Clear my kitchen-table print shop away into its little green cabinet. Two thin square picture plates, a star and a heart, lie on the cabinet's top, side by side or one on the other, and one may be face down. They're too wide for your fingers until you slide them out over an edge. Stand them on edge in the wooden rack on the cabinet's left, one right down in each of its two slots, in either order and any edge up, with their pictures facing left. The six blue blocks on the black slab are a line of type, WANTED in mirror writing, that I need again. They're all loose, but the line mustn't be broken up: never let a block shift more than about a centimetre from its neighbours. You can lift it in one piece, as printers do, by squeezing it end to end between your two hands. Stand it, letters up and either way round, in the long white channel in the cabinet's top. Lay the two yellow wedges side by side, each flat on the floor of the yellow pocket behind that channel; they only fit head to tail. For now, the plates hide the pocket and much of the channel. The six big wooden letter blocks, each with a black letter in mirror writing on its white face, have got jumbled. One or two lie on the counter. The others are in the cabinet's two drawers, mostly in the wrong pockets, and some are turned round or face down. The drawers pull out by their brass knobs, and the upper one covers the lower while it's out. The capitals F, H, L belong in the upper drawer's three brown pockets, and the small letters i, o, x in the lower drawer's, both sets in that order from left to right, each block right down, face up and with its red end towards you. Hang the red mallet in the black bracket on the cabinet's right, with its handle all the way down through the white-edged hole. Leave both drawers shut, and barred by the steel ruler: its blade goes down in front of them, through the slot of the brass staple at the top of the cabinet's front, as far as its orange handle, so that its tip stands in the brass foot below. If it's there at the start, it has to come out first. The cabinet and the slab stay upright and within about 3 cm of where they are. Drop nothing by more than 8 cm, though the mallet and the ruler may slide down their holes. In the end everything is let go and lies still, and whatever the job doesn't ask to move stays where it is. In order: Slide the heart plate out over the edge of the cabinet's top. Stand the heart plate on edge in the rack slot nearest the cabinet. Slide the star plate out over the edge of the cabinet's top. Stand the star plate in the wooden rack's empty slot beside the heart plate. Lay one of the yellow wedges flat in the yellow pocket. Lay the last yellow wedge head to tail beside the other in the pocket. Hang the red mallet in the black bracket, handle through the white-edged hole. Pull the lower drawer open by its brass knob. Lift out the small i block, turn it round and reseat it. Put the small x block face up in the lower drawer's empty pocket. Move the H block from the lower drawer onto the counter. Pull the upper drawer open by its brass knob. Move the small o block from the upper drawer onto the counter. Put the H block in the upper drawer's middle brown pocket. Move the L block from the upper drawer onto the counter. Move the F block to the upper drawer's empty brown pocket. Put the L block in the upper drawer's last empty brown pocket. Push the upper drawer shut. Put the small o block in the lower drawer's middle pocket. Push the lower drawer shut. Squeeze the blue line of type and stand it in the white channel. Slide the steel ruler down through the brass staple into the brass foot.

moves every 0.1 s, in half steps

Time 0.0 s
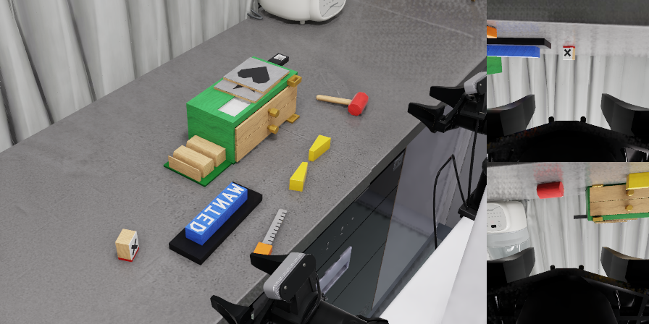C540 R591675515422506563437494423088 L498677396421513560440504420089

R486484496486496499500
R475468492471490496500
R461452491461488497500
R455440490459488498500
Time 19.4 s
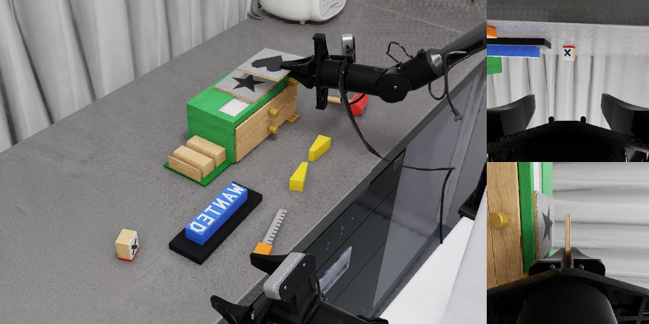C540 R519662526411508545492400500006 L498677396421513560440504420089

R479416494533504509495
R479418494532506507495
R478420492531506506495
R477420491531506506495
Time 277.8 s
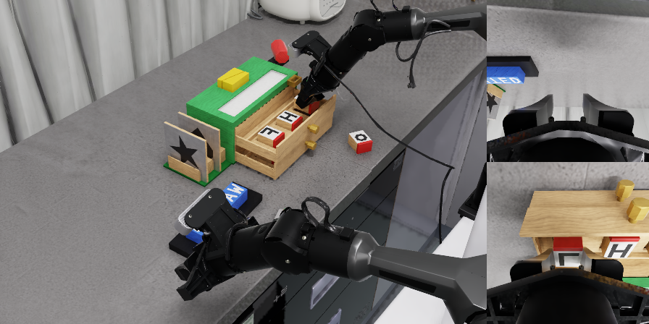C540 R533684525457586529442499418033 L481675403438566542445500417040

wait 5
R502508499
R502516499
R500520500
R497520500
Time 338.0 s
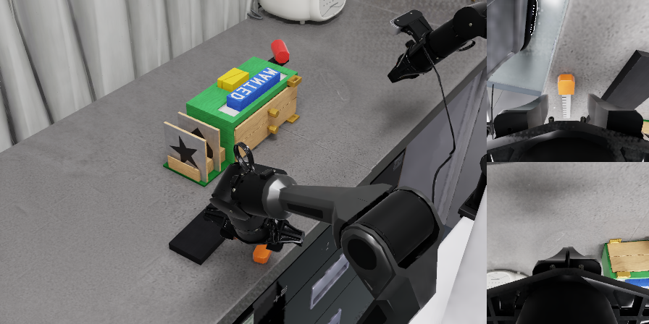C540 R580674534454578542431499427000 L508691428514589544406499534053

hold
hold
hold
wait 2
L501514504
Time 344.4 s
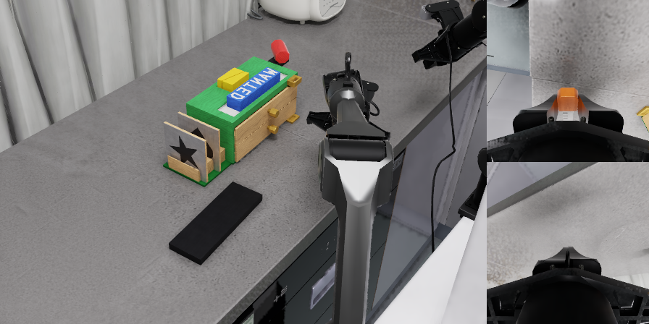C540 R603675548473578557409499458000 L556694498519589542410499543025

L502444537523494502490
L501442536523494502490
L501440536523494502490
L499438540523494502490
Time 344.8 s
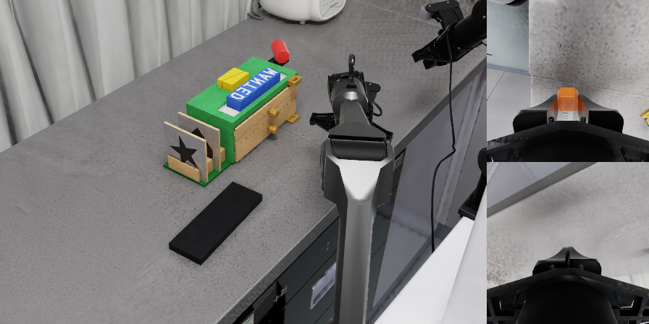C540 R603675548473578557409499458000 L558695500519589542409500541025

L498434535523496502490
L496434529523496502490
L494432524523498502490
L492432522523498502490
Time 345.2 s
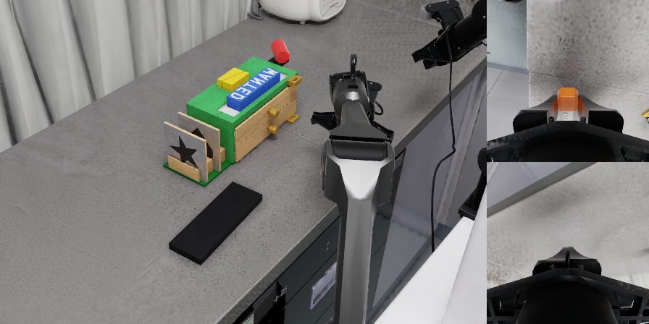C540 R603675548473578557409499458000 L558696502518588543409499540025

L491432521523498502490
L492432522523498502490
L493438519520498502490
L493452514514498501490
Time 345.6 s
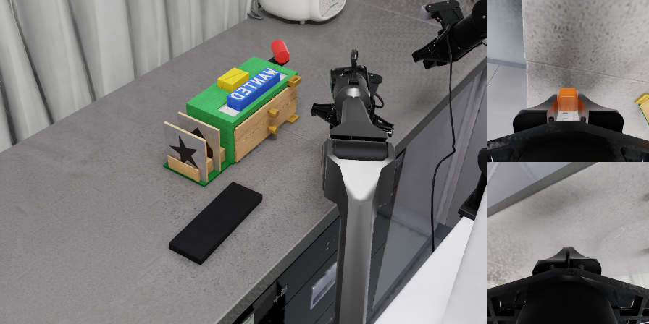C540 R603675548473578557409499458000 L558690504517586549408496540025

L495472509508498501490
L497488505
L498498504
hold
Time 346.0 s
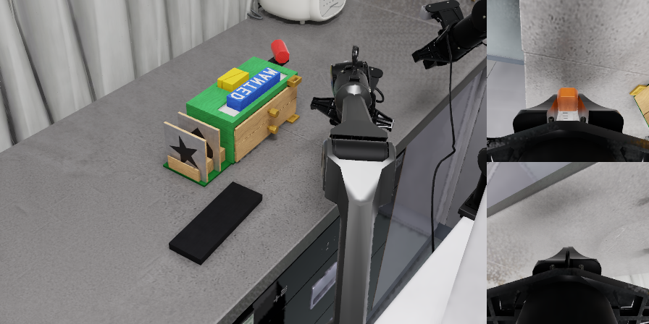C540 R603675548473578557409499458000 L557687504517584551408495539025

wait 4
L500512497497500500490
L502520496
L502528493494500500490
L502538490492502499490
L504542489489502499490
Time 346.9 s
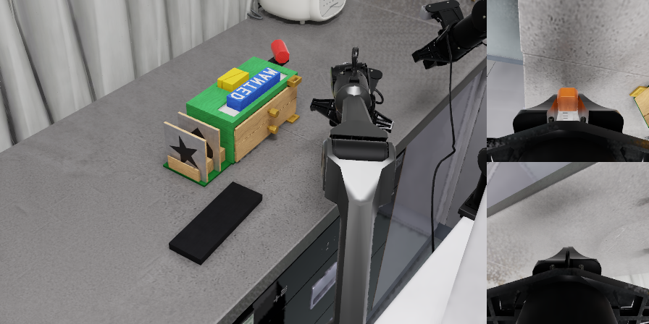C540 R603675548473578557409499458000 L557689504517585551408495539025

L504544489489502499490
L503544487489502499490
L504544486489502499490
L504544486489502499490
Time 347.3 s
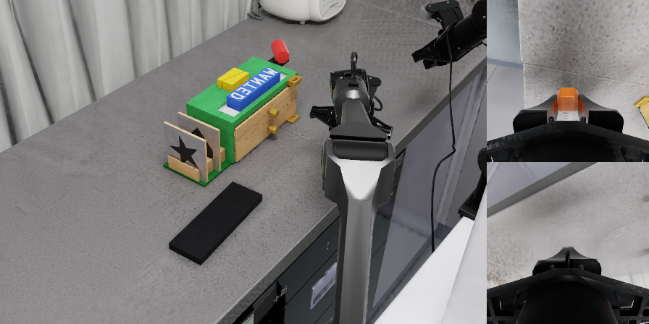C540 R603675548473578557409499458000 L557693504517586548408496539025

L505546488487502497490
L505546488487502497490
L506544485487502497490
L504534486490502498490
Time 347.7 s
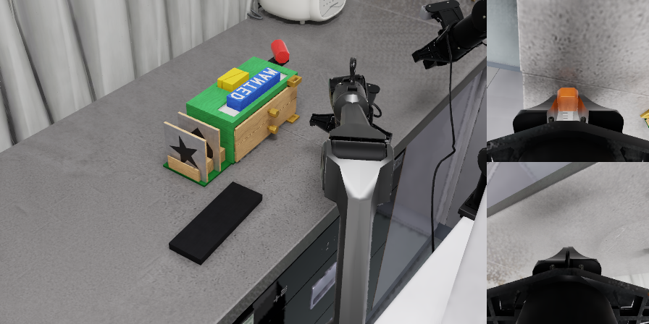C540 R603675548473578557409499458000 L558698503517588545408498539025

L503524487493502498490
L502520490494502500518
L502518490494502500518
L501516489494502500514
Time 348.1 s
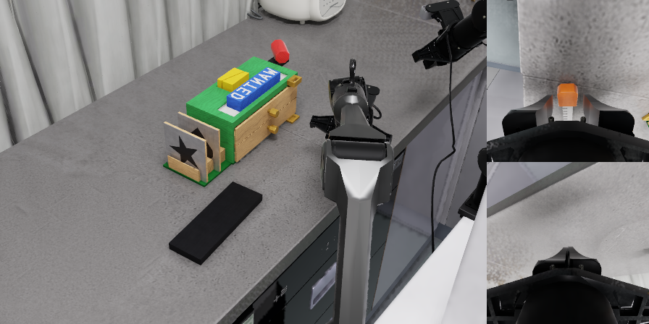C540 R603675548473578557409499458000 L558699503518588544408499539041

L501518489494502500500
L502516490
L500510494
L500506497
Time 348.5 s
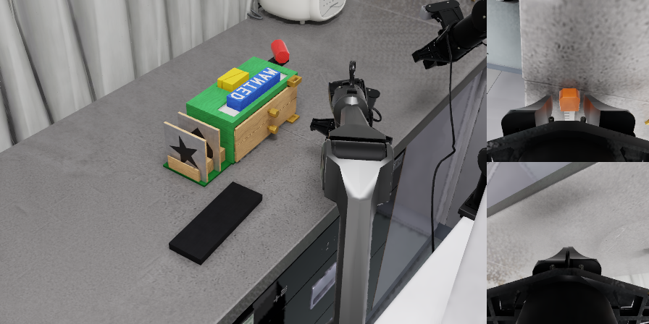C540 R603675548473578557409499458000 L558700502518589543408499540042

R488504489500484494500 L498488491
R476508478501470489500 L495472488
R467514467501460483500 L494458484
R461516460500456482500 L493442485
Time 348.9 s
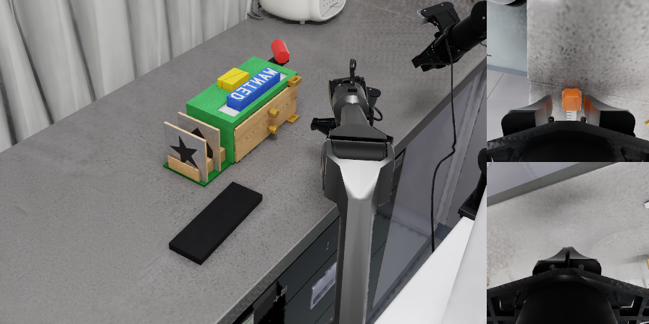C540 R600675546470578554416505446000 L558698500518589541409500541042

R462518458499454480500 L477446470499494498500
R462518458499454480500 L463456453497488500500
R461520457499454480500 L450466440497484500500
R463520456499454480500 L449474436497482500500
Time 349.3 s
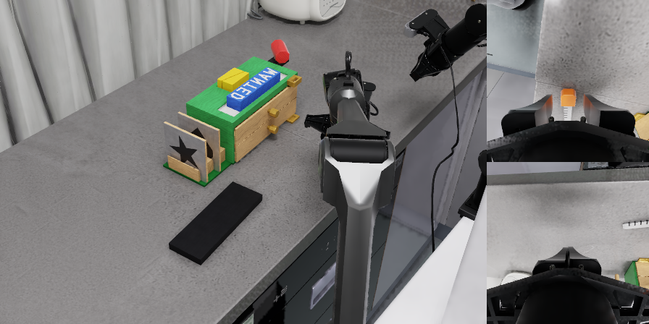C540 R594677541466581548433515427000 L553691492517590541407501536042

R465520459500456482500 L450476443498484501500
R472518463500460482500 L455478452501484502500
R477516470500468484500 L461484462501486502500
R486514478497478490500 L474492478501490502500
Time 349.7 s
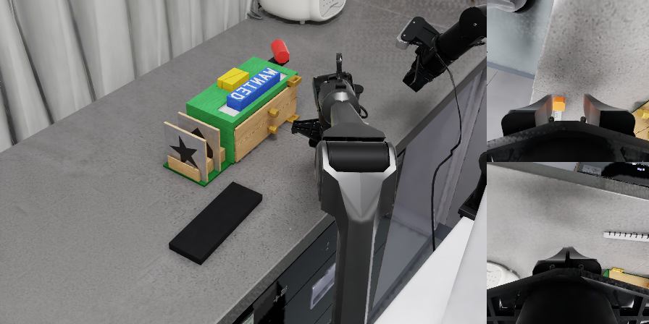C540 R589678536463582543450521416000 L546687484514590542404501529042

R489514481497482490500 L479494481501492502500
R489514483497484490500 L480496483501492502500
R489516483495484488500 L480496483500492503500
R490516485495484491500 L480498485500494503500
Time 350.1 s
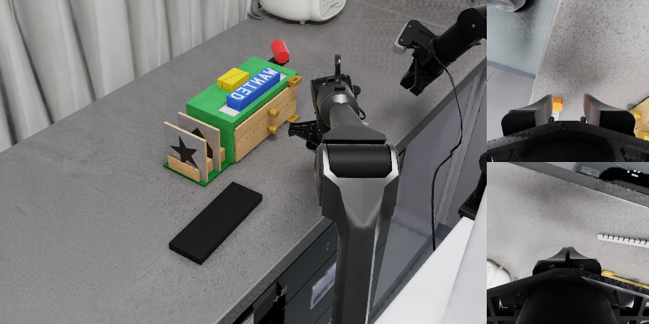C540 R587679534462583540457523413000 L545686481513589543404501526042

R493514485495486491500 L481500487498494501500
R491510486495486491500 L483502489500494500500
R490512485495488491500 L483502489
R490510485496488493500 L485502489500494500500
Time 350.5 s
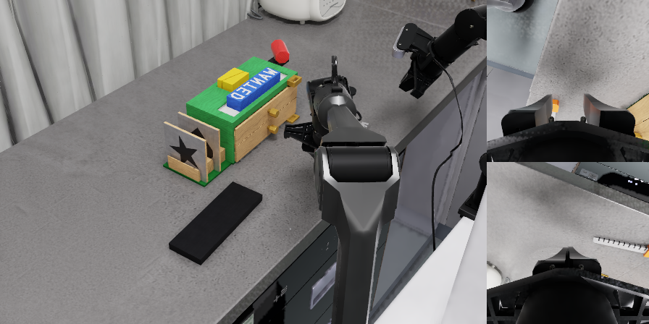C540 R586680533462584538463524410000 L542685479512589544403501524042

R493508488498490494500 L491502495
R496506493496494495500 L494504500
R498506494496496495500 L496506501
R498506494496496495500 L496506501
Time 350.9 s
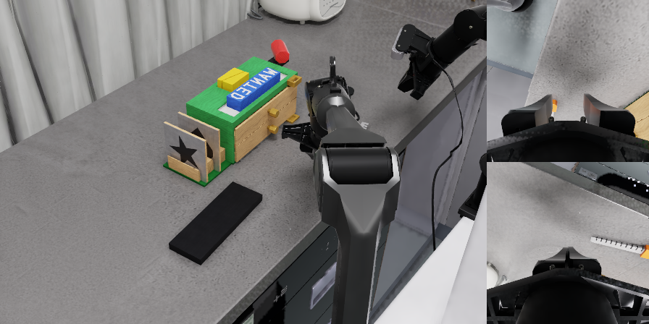C540 R586680533462584538464525410000 L541684478511589544403501523042

R498506494496496495500 L496506501
R499504496 L498506501
L498506501
L498506501
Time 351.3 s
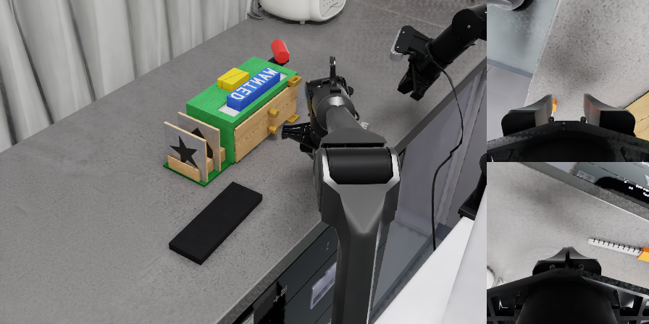C540 R586681532463586536466524409000 L541684479511589544402501522042

L497506500
L497506500
L500506500
L500504500
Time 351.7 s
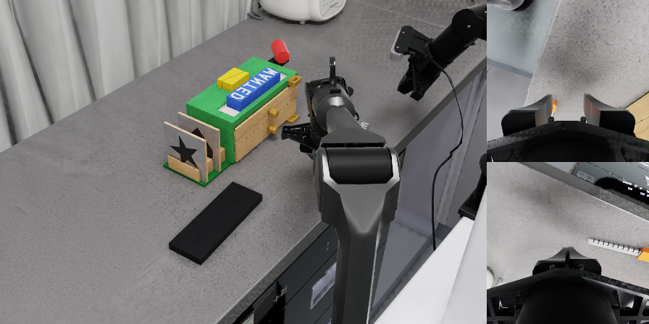C540 R585681532463586536466524409000 L541685479511589544402501522042

hold
hold
hold
R490506488500486494514 L482498479500494503500
R478510477503472487507 L466496456501488502500
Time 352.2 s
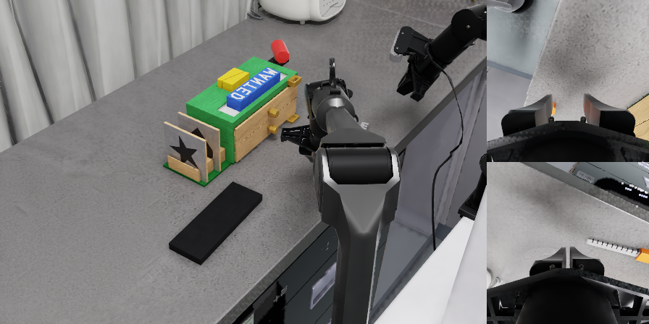C540 R585681531463586535470524408006 L540686477510590543402501521042

R471512469503462482519 L453490441501484502500
R470514468503458482515 L449482439506482500500
R473514468502458480528 L450482440506480500500
R475514467503458479520 L450488440506480500500
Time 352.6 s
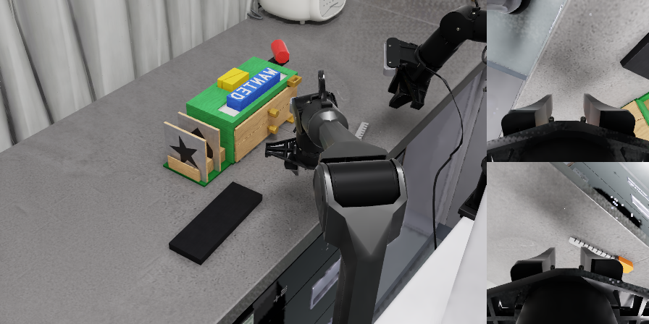C540 R579683525464589527496528404037 L531684466505589545400500510042

R473514465503458479521 L449490439506478500500
R473514465505458481513 L449492439506478500500
R476514465503458479506 L449494439507478502500
R477514467503458479500 L450496440507476502500
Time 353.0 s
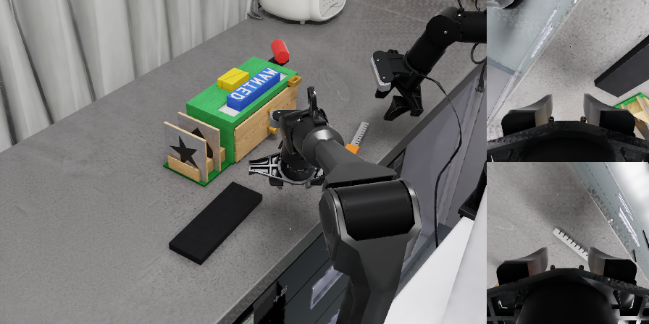C540 R573685520468592521523529407053 L523683455498587548400500497042

R479514466503458479500 L448498442507476502500
R479512466503456479500 L447498443507474502500
R479512466503456479500 L446498441508474504500
R482512466502458477500 L446500441508472504500
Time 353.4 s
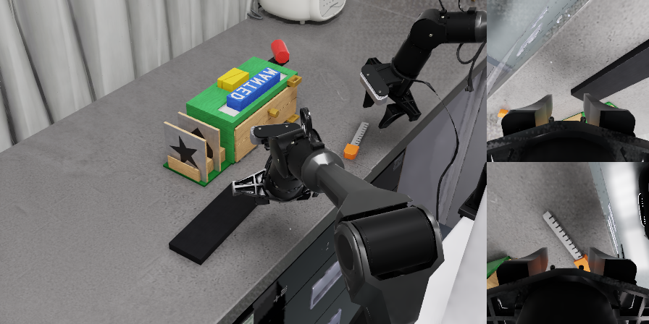C540 R568687514473595515548527417053 L514681445489585552402499481042

R482514466504458476500 L446502441508472504500
R482514466504458476500 L446502441508470504500
R482514466505458478500 L444502443509470505500
R483514467505458478500 L444502443509468505500
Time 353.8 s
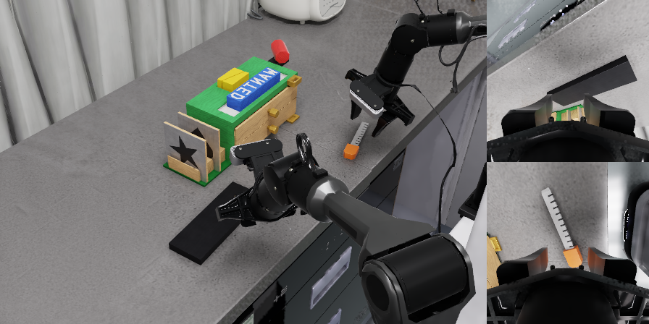C540 R562690508480597511570522432053 L506680434478581554407499464042

R483514467505458478500 L442502444509468505500
R481514469504456476500 L442502444509466505500
R481514469504456476500 L441500442509466508500
R481514469504456476500 L443498441509464508500
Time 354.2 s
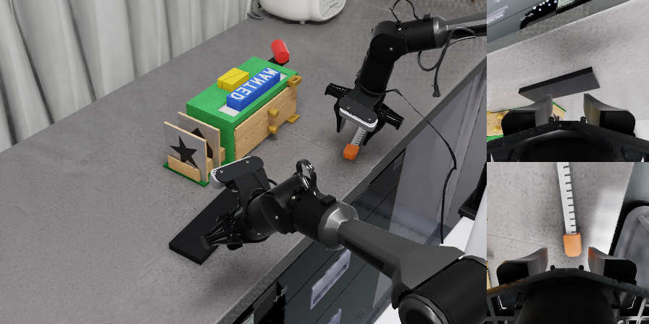C540 R554693503487599509586516452053 L497679423464577553416499446042

R498508478501472483500 L443494441509464508500
R512500490501486489500 L443492441509464508500
R522496498501496492500 L459496464507476505500
R523494499502498493500 L462498467505478506500
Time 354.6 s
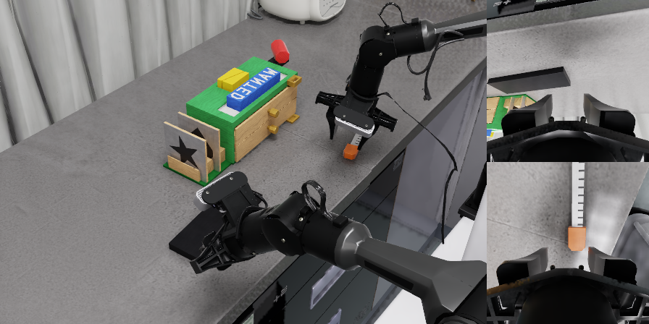C540 R552694501489599508591513460053 L490677414452573550427499432042

R523494499500500494500 L463498468505478506500
R523494499500500494500 L462498467505478506500
R520494499 L470500480503486503500
R516494500 L474500485501488502500
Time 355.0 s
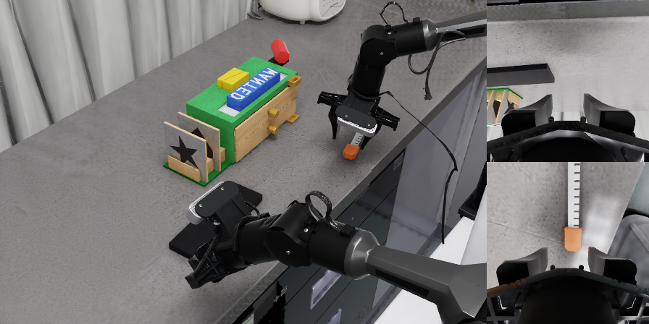C540 R554693501491599508591512460053 L486676408444569546436499423042

R510498499 L475500489501490502500
R506500500 L477500488501490502500
R503502500 L478502490501490502500
L478502492501492502500
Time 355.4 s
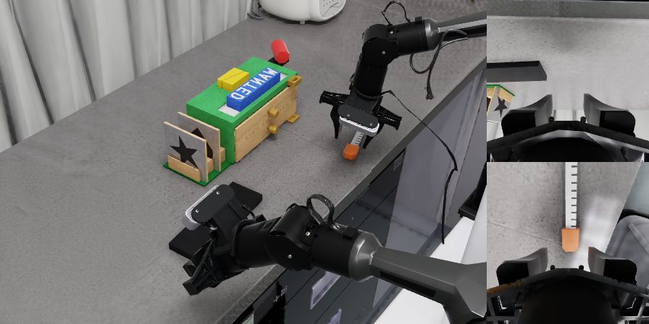C540 R555693501492599508591511461053 L484675405441568543441500419042

L478502492501492502500
L478502492500492503500
L479502494500494503500
L482502497
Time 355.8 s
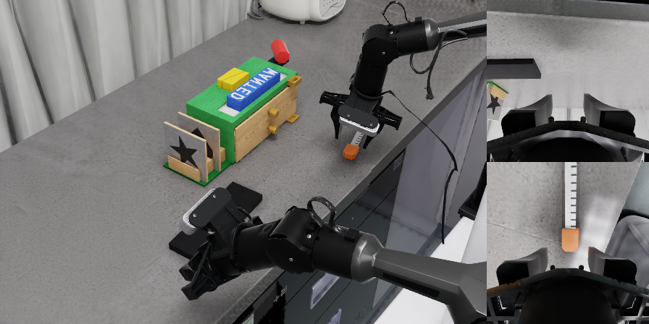C540 R555693501492599508591511461053 L482675403439567541444500417042

L483502501
L487504506
L488504507
L488504507
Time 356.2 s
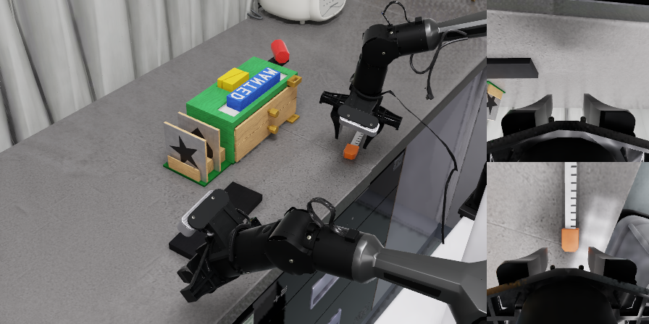C540 R555693501492599508591511461053 L482675402438567541445500416042

L488504507
L491506508
L492504506
L495502504
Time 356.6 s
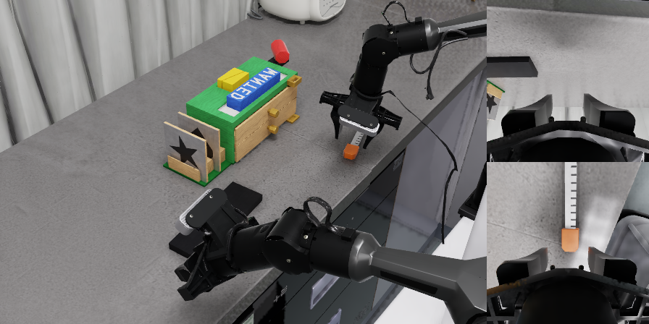C540 R555693501492599508591511461053 L481675403438566541445499417042

hold
hold
hold
hold
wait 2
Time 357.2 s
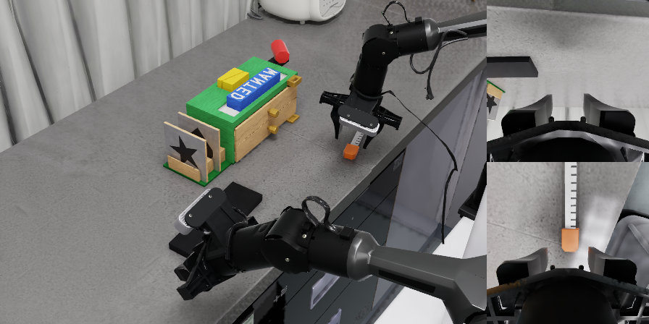C540 R555693501492599508591511461053 L481675403438567541445499417042

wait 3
R503514503500500494500
R504528507498498488500
R504534507497498487500
R504530507498498488500
R503524503498500491500
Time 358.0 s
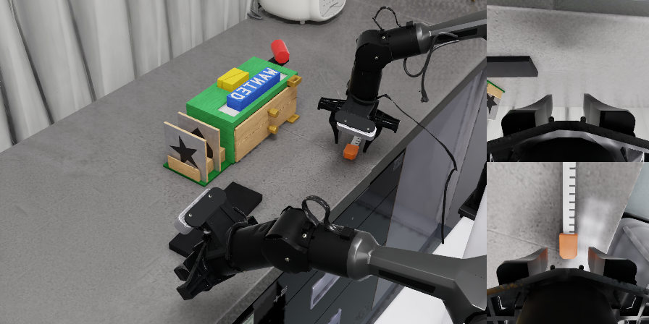C540 R555697502497600508592506461053 L480675403438566541445499417042

R501522502499500493500
R500524500499500493500
R498524501499500493500
R498524501499500493500
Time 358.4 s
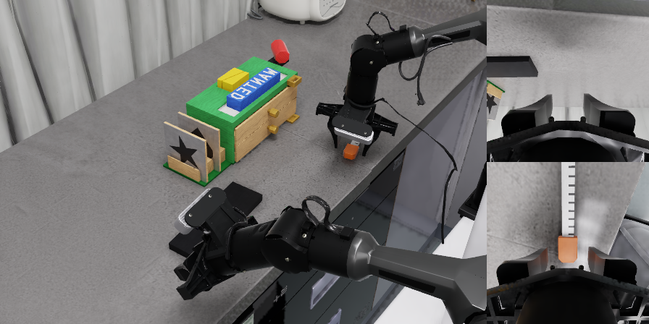C540 R555700502500600507592503461053 L480675403438566541445499417042

R500524500499500493500
R500516500
R500510500
R500506500
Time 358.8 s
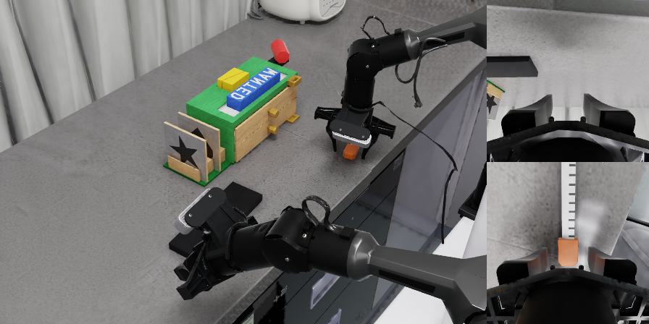C540 R555702502502600507592501461053 L480675403438566541445499417042

R502504499
R502504499
hold
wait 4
R502500499499500498460
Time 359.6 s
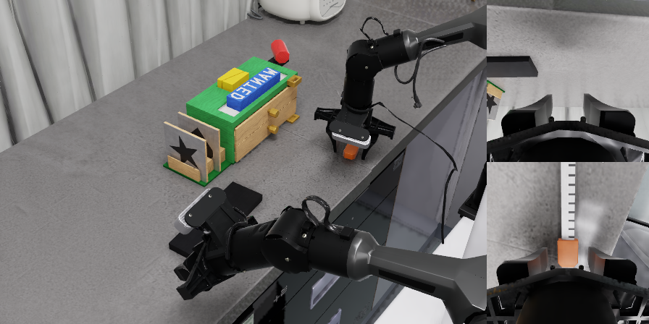C540 R555703502503600507592500461046 L480675403438566541445499417042

R500500500499500498460
R500500500499500498462
R500500500500500500476
R500500500500500500476
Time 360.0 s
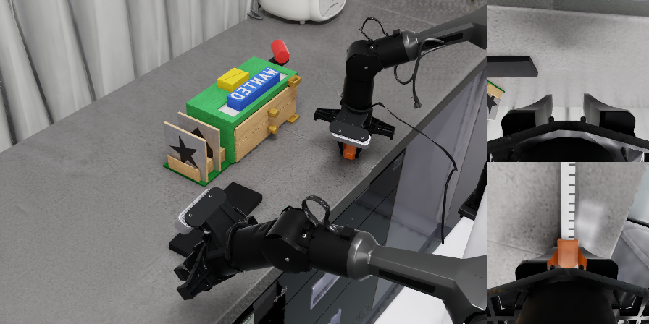C540 R555703502503600507592500461025 L480675403438566541445499417042

R500500500500500500476
R497474500501500507490
R496450501503500516490
R490440503502508530490
R484440506499516540490
R479446510495524544490
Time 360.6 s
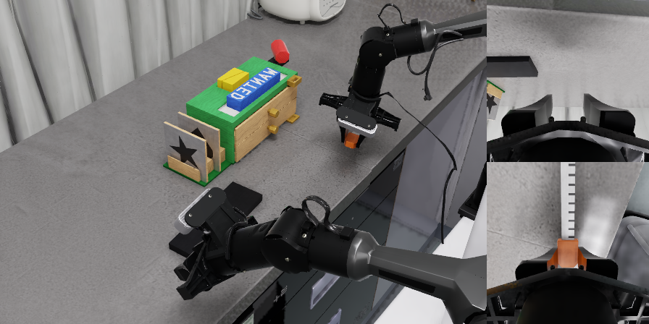C540 R555695503491599508590512458025 L480675403438566541445499417042

R476452512492528546490
R473450512491530549490
R472448513493530550490
R470444514493530550490
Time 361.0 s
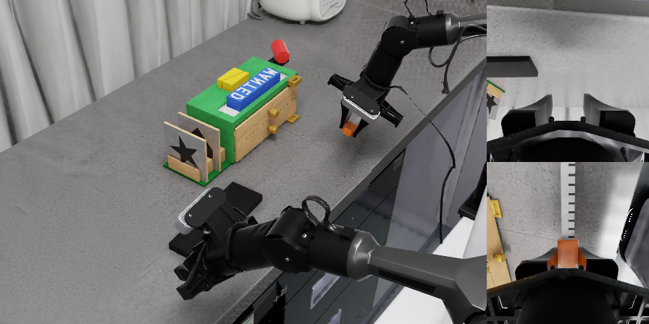C540 R553688505471595507578528444026 L480675403438566541445499417042

R467442517493530550490
R466438518494530552490
R464436520494532552490
R464432522493532553490
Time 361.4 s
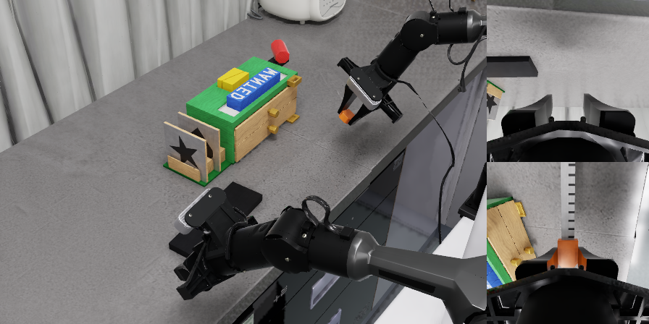C540 R551682506455589509564539434026 L480675403438566541445499417042

R462428527492532556490
R463424528492532556490
R462420529492532556490
R462418532491532557490
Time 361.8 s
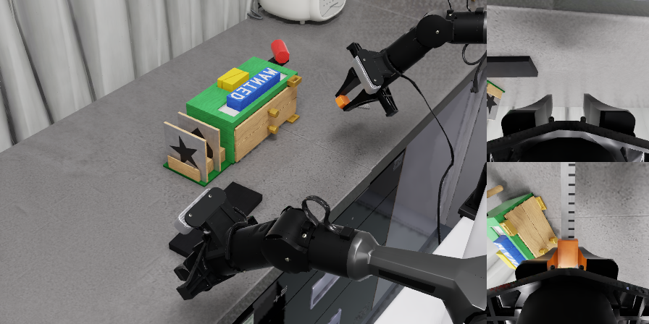C540 R548673509437576514541548423026 L480675403438566541445499417042

R463414534492534559490
R464410538492534559490
R465406540490534560490
R468404543490534560490
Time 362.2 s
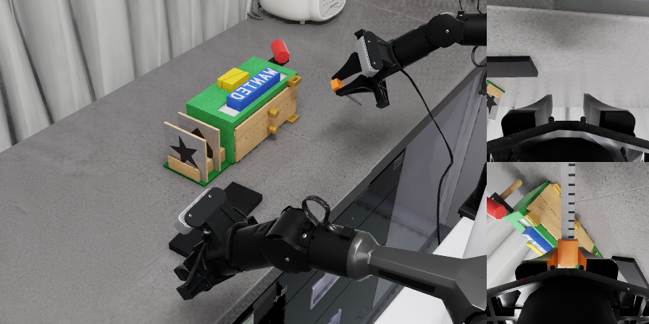C540 R545665512424562520519550415026 L480675403438566541445499417042

R469402544490534560490
R470400549490534560490
R470396551489534561490
R471396553488534560490
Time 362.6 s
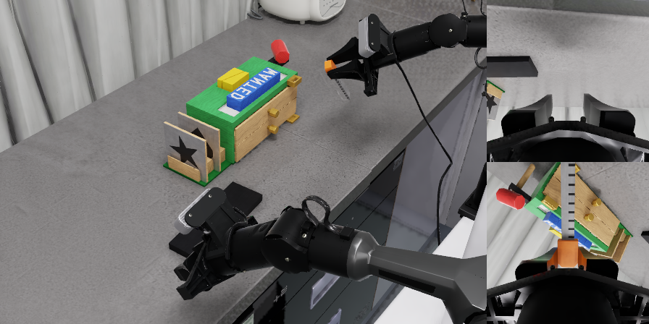C540 R541656516415546526497545411026 L480675403438566541445499417042

R474394556488536560490
R475398560488536557490
R473398562488536557490
R469402563487536556490
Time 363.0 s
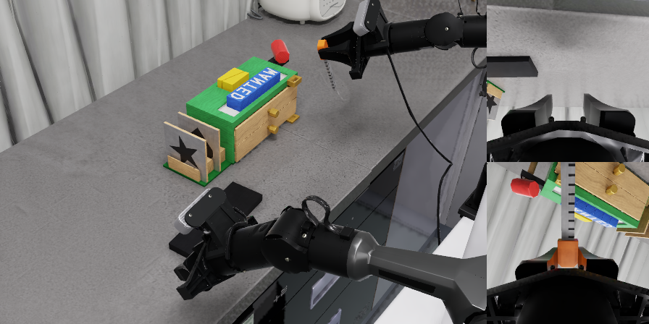C540 R537648521412531535476533409026 L480675403438566541445499417042

R466402565485536557490
R467418570486536551490
R471430568486534546490
R479440562491532539490
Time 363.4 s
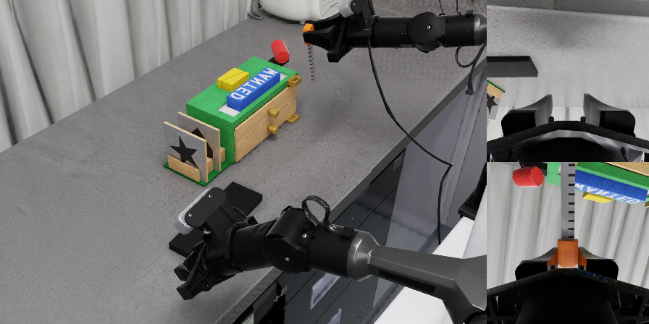C540 R531644529413521544459517411026 L480675403438566541445499417042

R486448551494528534490
R492452546497526531490
R498454541499522527490
R500452537502520524490
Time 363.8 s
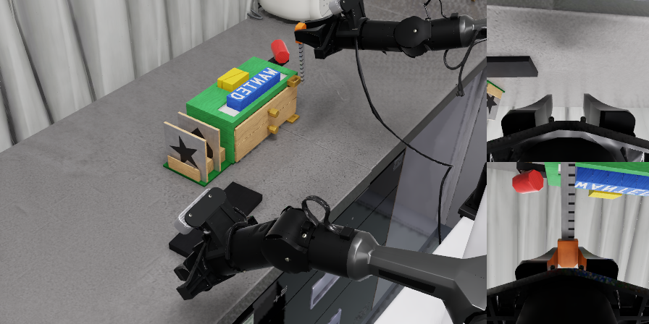C540 R528645532415520549451508413026 L480675403438566541445499417042

R500450534502520524490
R500450534505520525490
R501450536505520525490
R504448533506518523490
